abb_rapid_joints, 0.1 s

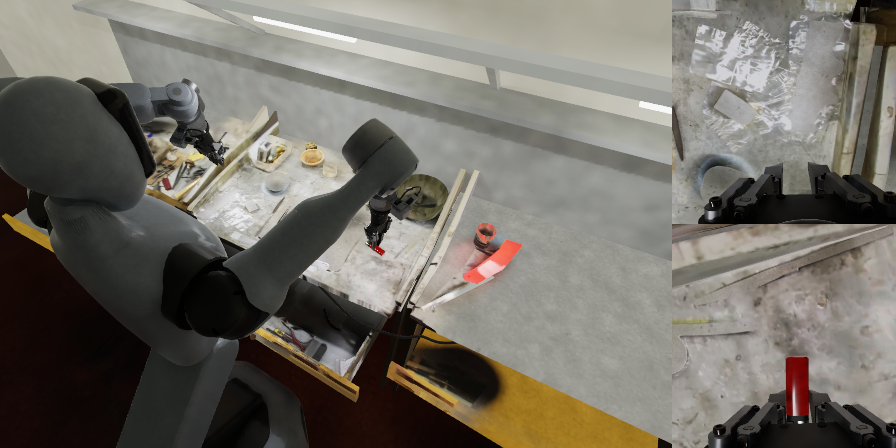R joints -122 -70 50 82 -103 23 36, 533 -236 57, 0 1 -100, -98 22 0, 20. L joints 121 21 -87 -110 22 -37 64, 482 333 179, 29 7 -95, -17 99 2, 22. Camera -191 -534 1009, 57 35 -74, 52 -85 0
T_ROB_R: MoveAbsJ [-122.2,-69.7,50.5,81.7,-103.2,23.2,36.3], vmax, fine, tool0;
T_ROB_R: g_MoveTo 19.7;
T_ROB_L: MoveAbsJ [120.8,20.9,-86.7,-109.6,22.3,-37.0,64.3], vmax, fine, tool0;
T_ROB_L: g_MoveTo 22.5;

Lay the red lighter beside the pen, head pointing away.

T_ROB_R: MoveAbsJ [-122.1,-69.6,50.3,81.9,-103.3,23.2,36.3], vmax, fine, tool0;
T_ROB_R: g_MoveTo 0.0;
T_ROB_L: g_MoveTo 23.9;
